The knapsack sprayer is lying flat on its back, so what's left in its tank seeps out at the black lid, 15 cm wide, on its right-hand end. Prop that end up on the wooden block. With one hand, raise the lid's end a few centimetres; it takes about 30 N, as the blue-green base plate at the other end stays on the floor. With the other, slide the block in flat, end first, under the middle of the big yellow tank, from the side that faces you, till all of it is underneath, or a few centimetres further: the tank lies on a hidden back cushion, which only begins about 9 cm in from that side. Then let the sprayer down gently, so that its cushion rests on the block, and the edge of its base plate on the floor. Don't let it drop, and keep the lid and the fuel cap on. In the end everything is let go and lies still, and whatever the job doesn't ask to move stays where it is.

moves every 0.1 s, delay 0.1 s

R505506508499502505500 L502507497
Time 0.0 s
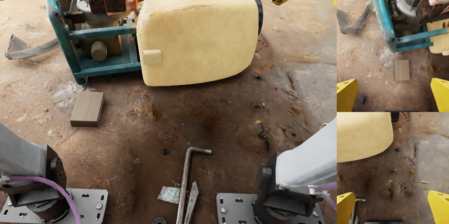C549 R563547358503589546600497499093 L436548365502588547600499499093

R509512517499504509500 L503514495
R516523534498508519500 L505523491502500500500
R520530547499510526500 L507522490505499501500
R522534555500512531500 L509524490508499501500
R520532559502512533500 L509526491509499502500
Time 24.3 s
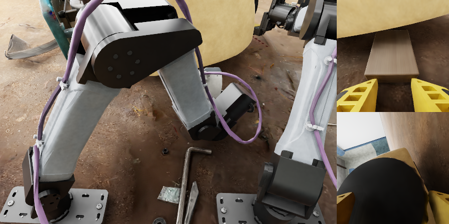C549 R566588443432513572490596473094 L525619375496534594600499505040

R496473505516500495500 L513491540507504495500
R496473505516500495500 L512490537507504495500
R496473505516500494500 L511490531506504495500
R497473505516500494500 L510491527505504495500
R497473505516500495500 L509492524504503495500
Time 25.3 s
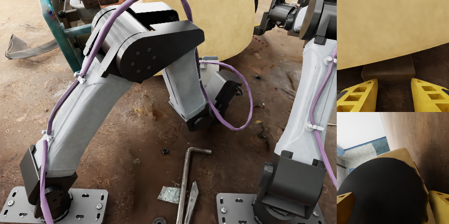C549 R566588443432513572490596473094 L525618389495526596600500505040

R497474504515500495500 L501497501500500499500
R497474504515500495500 L501497501
R497474504515500495500 L500497502
R497474504515500495500 L500497503
R497474504515500495500 L500497503
R497474504515500495500 L500497503
R497474504515500495500 L500497502
R497474504515500495500 L501497502
R497474504515500495500 L501498501
R497474504515500495500 L502498501
R497474504515500495500 L502497501
R497474504515500495500 L502497501
R497474504515500495500 L502496501
R497474504515500495500 L503496501
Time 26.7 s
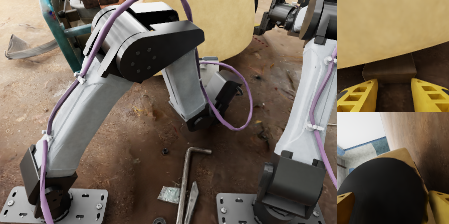C549 R566588443432513572490596473094 L524618389495527596600501505040

R497474504515500495500 L502496501
R497474504515500495500 L502496501
R497474504515500495500 L503496501
R497474504515500495500 L502496501
R497474504515500495500 L502497501
R497474504515500495500 L502498501
R497474504515500495500 L502499501
R497474504515500495500
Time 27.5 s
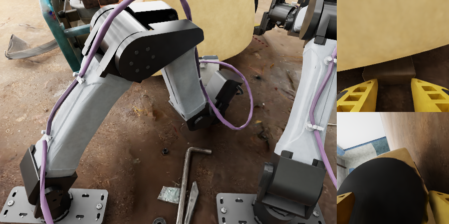C549 R566588443432513572490596474094 L525617389495526596600500505040

R497474504515500495500 L502500501
R497474504515500495500
R497474504515500495500
R497474504515500495500
R497474504515500495500
R497480504511500496500 L501500493
R498487504507500497500 L502498485498501500500
R499493503504500499500 L501497471496500500500
R499500502500501500500 L501495458494500501500
R499500502 L497501463494499502500
R500506501496501501500 L489506465495497504511
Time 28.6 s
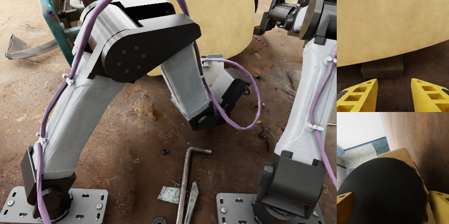C549 R566589443432513573490596473094 L529613383500529596600494502040

R499511499493500502500 L481510468495495506511
R499515497491500503500 L478510466496495508523
R499517496490499504500 L480505466498496507517
R499515496491499504500 L481502467499496506526
R499514495492499504500 L478502470500496506518
